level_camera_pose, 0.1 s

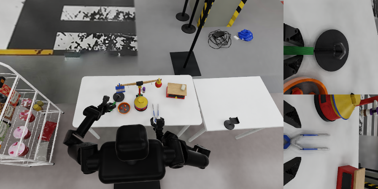R 157 1350 507, -2 50 87, 100 0 2, 65. L -278 1374 655, 30 73 61, 89 0 -45, 18. Camera 1395, 1 87 49, 100 -1 0
R539838377498550587600500502065 L431843414530573561589500455018

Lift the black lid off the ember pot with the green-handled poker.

R539838377498550587600499502067 L431844414531573561589501455041
